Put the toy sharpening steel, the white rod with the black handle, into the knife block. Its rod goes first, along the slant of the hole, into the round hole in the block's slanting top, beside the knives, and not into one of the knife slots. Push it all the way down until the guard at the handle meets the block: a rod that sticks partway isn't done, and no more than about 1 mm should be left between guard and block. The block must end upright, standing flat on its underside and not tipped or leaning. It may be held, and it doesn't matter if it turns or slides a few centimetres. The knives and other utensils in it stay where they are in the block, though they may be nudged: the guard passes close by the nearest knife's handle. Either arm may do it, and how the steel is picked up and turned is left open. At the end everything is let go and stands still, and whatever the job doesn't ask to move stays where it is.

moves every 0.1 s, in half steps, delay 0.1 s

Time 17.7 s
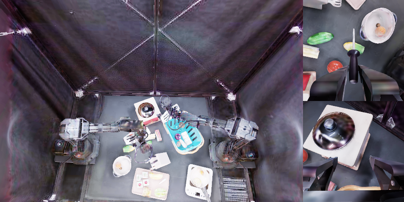C564 R508778367446572543428488432063 L469762308479597490584524550014

L531464449520502487490
L535460451523498485490
L539454436528500484490
L529466450519502485490
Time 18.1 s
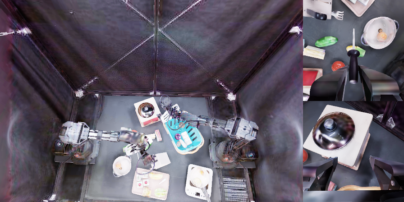C564 R508778367446572543428488432063 L473757299483598504585512552014

L529466450519500482490
L531462449523496480490
L534460442526498481490
L533458430528500477490
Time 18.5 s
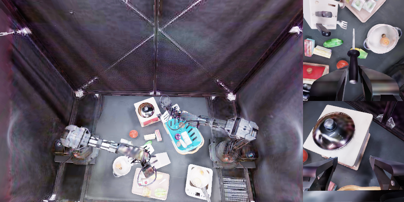C564 R508778367446572543428488432063 L476752289490598517585500553014

L534456432531496475490
L528462448523496477490
L526466449525496476490
L533464452532492472490
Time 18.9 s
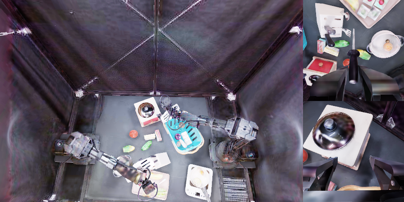C564 R508778367446572543428488432063 L479748280498595532584484552014

L536470452539492472490
L533476456540492474490
L535492477533490478490
L534502497527490482490
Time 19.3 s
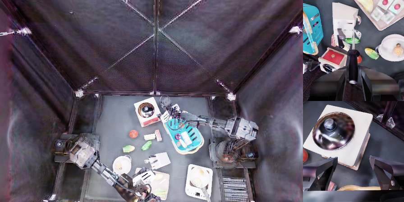C564 R508778367446572543428488432063 L483747271507583555578461548014

L533504510520492487490
L528500510516492487490
L523494506509494489490
L518494505505496489490
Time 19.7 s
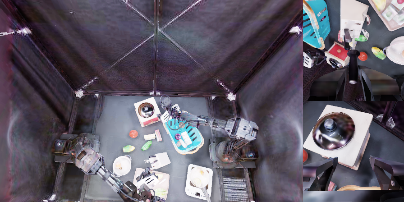C564 R508778367446572543428488432063 L487750273507576565576454546014

L515494505501498490490
L517496508499498491490
L513494508499500491490
L513498508500498493490
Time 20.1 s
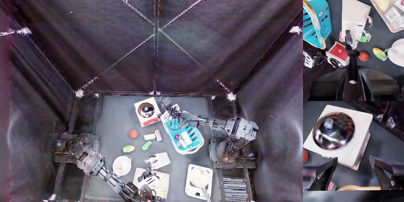C564 R508778367446572543428488432063 L488752273508575565575453546014

L512498511500498493490
L511492509500498493490
L509492511498498494490
L508488509498498494490
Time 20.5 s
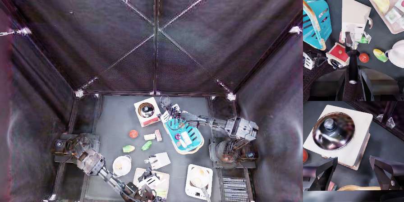C564 R508778367446572543428488432063 L489753273508575565575453545014

L508490509498498494490
L509488511500498493490
L508488512500498493490
L507488510498498494490
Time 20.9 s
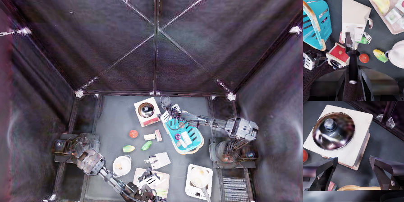C564 R508778367446572543428488432063 L489753273509575565575452545014

L503488505
L501488502
L500490500
L499492498
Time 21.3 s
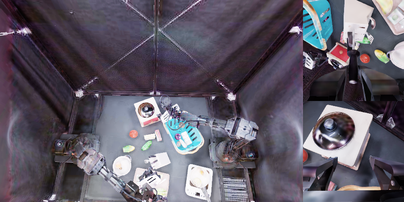C564 R508778367446572543428488432063 L490752274509575565574451546014

L502496499
hold
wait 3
L502504503501498497490
L507504510500498493490
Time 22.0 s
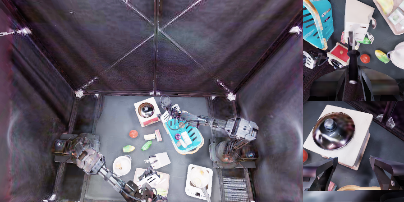C564 R508778367446572543428488432063 L490752274510576565573450547014

L504506509
L503510512501498497490
L503510515502498496490
L504514514
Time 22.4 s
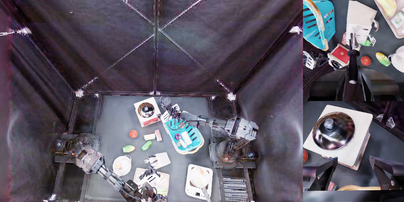C564 R508778367446572543428488432063 L491752275512576564571448547014

L505512511
L501512509
L500508507
L497504507
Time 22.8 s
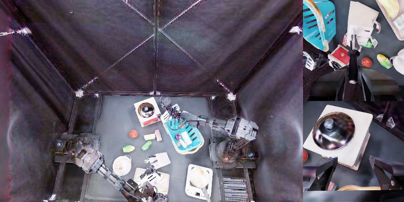C564 R508778367446572543428488432063 L492754276513575565571447547014

L498504504
L498504504
L499504506
L498502504
L498502504
L499500503
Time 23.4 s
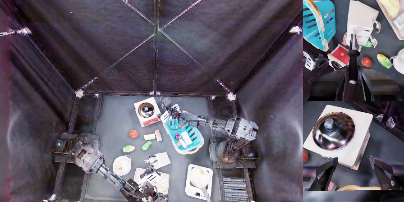C564 R508778367446572543428488432063 L491755276512575565571447547014

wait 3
L500502500
L499502503
L499506503
L501508502
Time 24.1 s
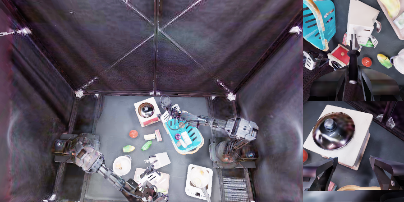C564 R508778367446572543428488432063 L492755277513575565571447547014

L502510503
L503510501
L503510501
L500510500
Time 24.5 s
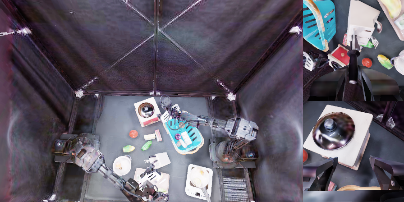C564 R508778367446572543428488432063 L492755277513575565570447547014

L500510500
L500510500
L503510501
L500508500
L500510500
L501508502
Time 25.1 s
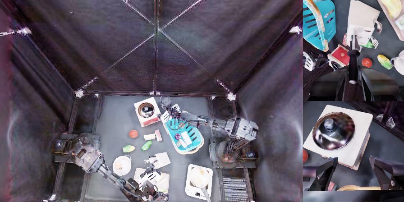C564 R508778367446572543428488432063 L492756277513575565570447547014

L500504500
hold
L499504498
L501504497
L499504498
hold
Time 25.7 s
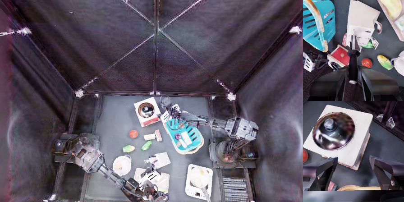C564 R508778367446572543428488432063 L492756277513575565570447547014

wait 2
L504506499501500504490
L511508498502502506490
L513506498
L511504502
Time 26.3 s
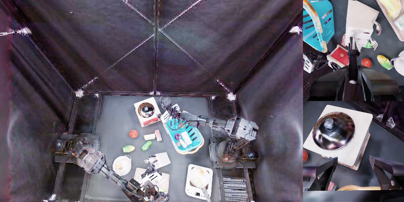C564 R508778367446572543428488432063 L493758277511574566572448546014

L509504503
L510504501
L510506501
L508506502
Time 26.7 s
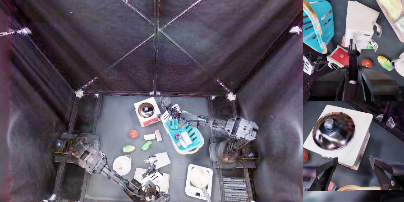C564 R508778367446572543428488432063 L494760278510574566572449546014

L508506502
L507508503
L508508504
L508510504
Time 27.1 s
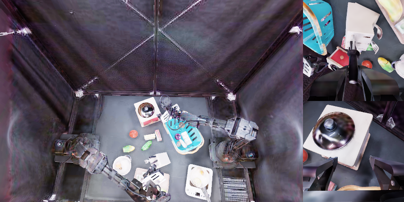C564 R508778367446572543428488432063 L495761278511575566572449546014

L507510507499502498490
L505512504
L507512507498502497490
L504512507
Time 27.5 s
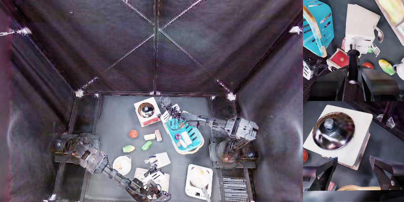C564 R508778367446572543428488432063 L496764279512574566573448546014

L506510508497502495490
L507510507494502494490
L508512512493504493490
L508516512493504493490
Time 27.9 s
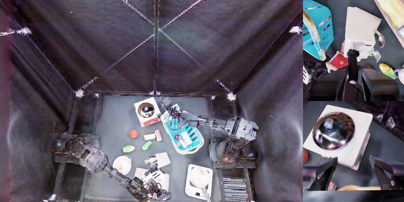C564 R508778367446572543428488432063 L497767280514575565572448545014

L506508508495502496490
L504504507497502495490
L504506507
L504504507495502496490
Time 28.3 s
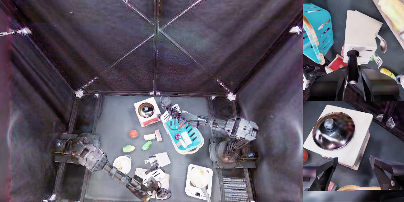C564 R508778367446572543428488432063 L498770281517576563572447545014

L504504507495500496490
L504504507
L506502506
L505504504
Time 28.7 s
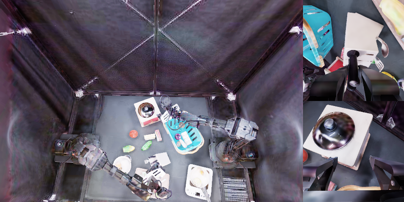C564 R508778367446572543428488432063 L500772282518577562571446545014

L502504503
L502504503
L502502503
hold
L502502503
L502502503
L502502503
hold
hold
L502500506
L501502504
L502500503
hold
hold
L501502504
hold
hold
L501500504
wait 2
L502502503
L502502503500500500514
L501502502500500500513
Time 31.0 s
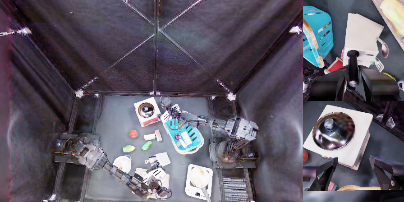C564 R508778367446572543428488432063 L500773282519577561571447546016

L499500503500500500510
hold
L497496492
L498496494
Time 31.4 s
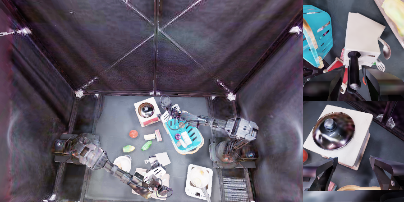C564 R508778367446572543428488432063 L500773283518577561571447547026

L497488488
L495482482
L492462469
L491446458
L490432444
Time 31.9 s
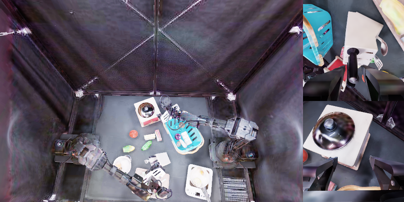C564 R508778367446572543428488432063 L499770281517577561570447547026

L484426436
L490448456
L496472479
L503488493
